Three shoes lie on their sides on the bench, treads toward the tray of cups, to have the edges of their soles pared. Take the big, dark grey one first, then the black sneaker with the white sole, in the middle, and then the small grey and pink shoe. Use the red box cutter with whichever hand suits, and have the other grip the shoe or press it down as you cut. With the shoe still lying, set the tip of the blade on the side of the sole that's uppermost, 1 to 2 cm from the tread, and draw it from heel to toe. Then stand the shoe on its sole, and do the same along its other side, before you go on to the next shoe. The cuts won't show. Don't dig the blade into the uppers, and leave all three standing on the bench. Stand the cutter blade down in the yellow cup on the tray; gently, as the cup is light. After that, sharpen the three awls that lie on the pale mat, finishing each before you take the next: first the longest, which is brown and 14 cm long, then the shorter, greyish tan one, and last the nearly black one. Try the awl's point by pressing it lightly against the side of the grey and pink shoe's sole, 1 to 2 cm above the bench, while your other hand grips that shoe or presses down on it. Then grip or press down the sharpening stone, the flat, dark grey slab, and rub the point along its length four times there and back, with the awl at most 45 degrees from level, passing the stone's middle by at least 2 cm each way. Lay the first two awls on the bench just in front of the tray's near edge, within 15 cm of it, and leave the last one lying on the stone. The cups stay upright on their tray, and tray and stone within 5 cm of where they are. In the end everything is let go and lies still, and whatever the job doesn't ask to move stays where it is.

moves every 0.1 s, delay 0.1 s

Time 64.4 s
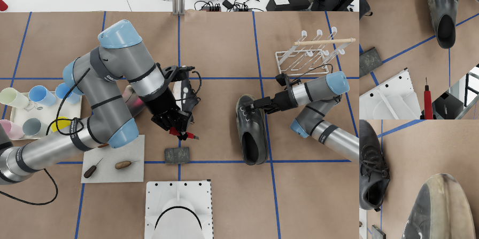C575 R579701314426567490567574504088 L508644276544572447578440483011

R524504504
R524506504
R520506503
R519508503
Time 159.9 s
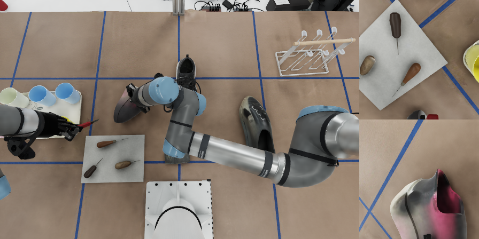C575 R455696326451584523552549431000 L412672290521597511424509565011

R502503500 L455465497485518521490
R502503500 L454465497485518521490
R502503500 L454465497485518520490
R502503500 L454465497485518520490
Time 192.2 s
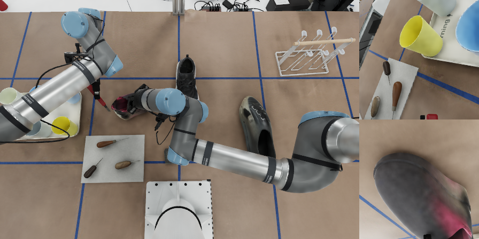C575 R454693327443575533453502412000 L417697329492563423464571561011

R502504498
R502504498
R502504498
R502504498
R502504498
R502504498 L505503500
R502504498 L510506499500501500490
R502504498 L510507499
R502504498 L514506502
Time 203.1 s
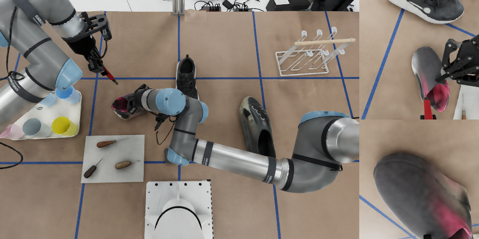C575 R454693327443575533453502412000 L434663338516597481528477407011

R502503498 L388535461510520491490
R502503498 L409526466509517493490
R502504498 L402522455510518493490
R502504498 L400516445511520493490
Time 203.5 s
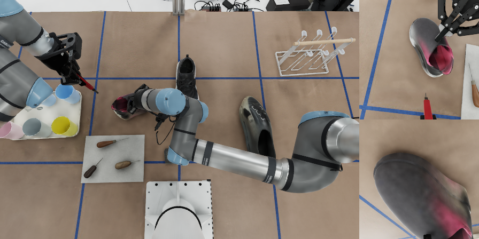C575 R454693327443575533453502412000 L410671330520597486512483402011

R502504498 L394511433512522492490
R502504498 L417506444510517494490
R502504498 L423500440510517494490
R502504498 L432495440509516495490
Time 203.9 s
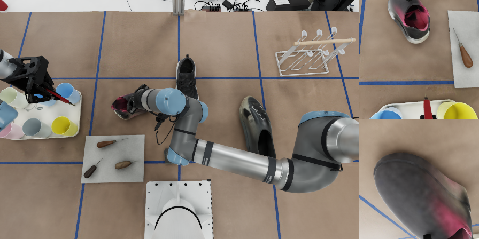C575 R454693327443575533453502412000 L387674316524597491496492400011

R502504498 L440492443508515495490
R502503498 L453492452507512496490
R502503498 L469493467505508497490
R502503498 L483495480503505498490
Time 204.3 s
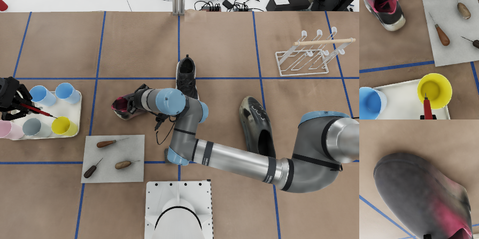C575 R454693327443575533453502412000 L373672304526596495485499401011

R502504498 L492497489502503499490
R502504498 L497498495
R502504498 L499499497
R502504498
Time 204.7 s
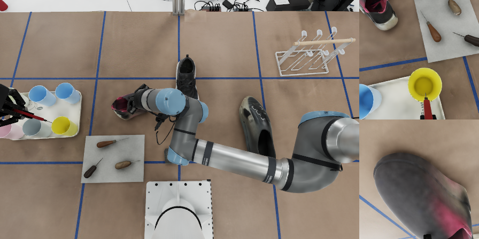C575 R454693327443575533453502412000 L371672301527596496483500402011

R502504498
R502503498
R502503498
R502503498
R502504498 L502506500
R502504498 L504512500
R502504498 L506517499
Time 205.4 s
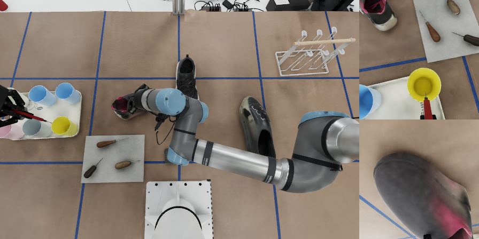C575 R454693327443575533453502412000 L371672301527596496482501402011

R502504498 L507519500
R502503498 L508521499
R502504498 L509522499
R502503498 L509523499
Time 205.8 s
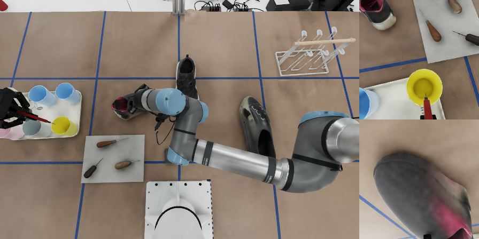C575 R454693327443575533453502412000 L373676300527596496482501402011

R502504498 L509523499
R502504498 L509523499
R502504498 L509524499
R502504498 L508521499
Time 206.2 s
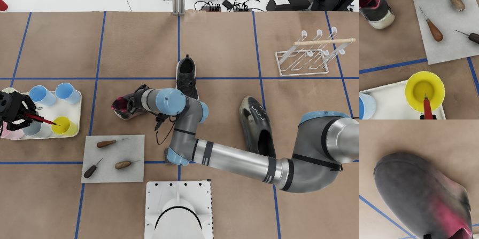C575 R454693327443575533453502412000 L375681300527596496482501402011

R502504498 L508521499
R502503498 L509521499
R502503498 L509522499
R502504498 L509523499
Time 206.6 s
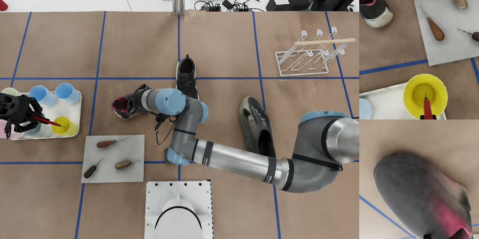C575 R454693327443575533453502412000 L377687300527596496482501402011

R502504498 L509524499
R502504498 L509524499
R502504498 L508522499
R502504498 L507519500
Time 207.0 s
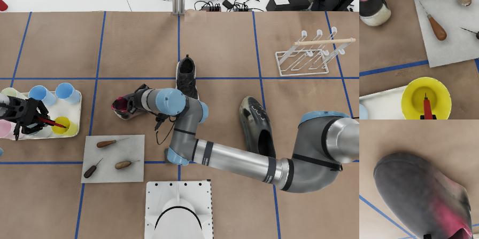C575 R454693327443575533453502412000 L379692299527596496482501402011

R502504498 L506516500
R502504498 L505511500499500500514
R502503498 L503507500499500500510
R502503498 L502504500500500500510
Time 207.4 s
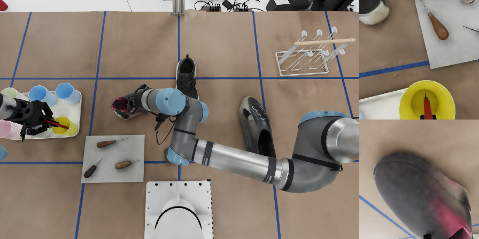C575 R454693327443575533453502412000 L380696299527596496482501402011

R502504498 L501502500500500500510
R502504498
R502504498
R502504498
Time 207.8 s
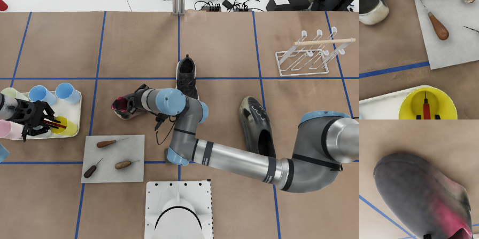C575 R454693327443575533453502412000 L381696299527596496482501402021

R502504498
R502503498
R502504498
R502504498
R502503498 L494486501
R502504498 L489472502
R502504498 L481453503
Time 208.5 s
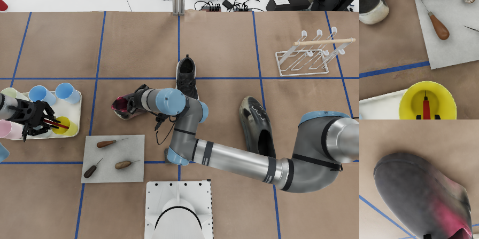C575 R454693327443575533453502412000 L380695299527596496482501402021

R502504498 L475439504
R502504498 L488442500504498493525
R502504498 L502450496508497486525
R502503498 L516459492512495479525
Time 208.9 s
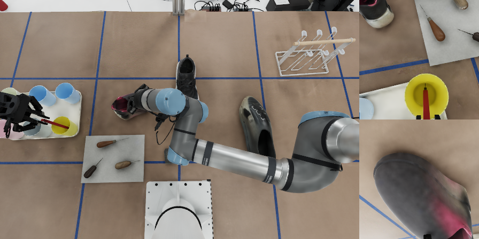C575 R454693327443575533453502412000 L376683300528596497482502402021

R502504498 L525465489514494475525
R502503498 L521476490511495480509
R502504498 L515484492508497486500
R502504498 L508491494504498492500
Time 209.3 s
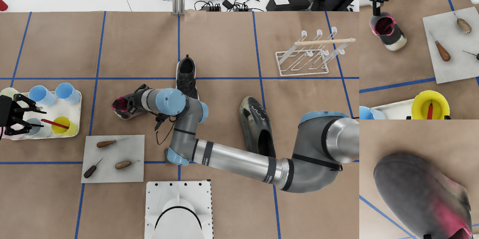C575 R454693327443575533453502412000 L381675299545589508488515402046

R502504498 L503495497502499496500
R502504498 L501498498
R502504498
R502504498
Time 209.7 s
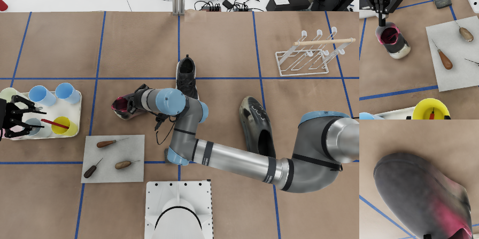C575 R454693327443575533453502412000 L383673298549586511490518402046

R502504498
R502503498
R502503498
R502503498
R502504498 L504505500
R502504498 L514516500498496500500
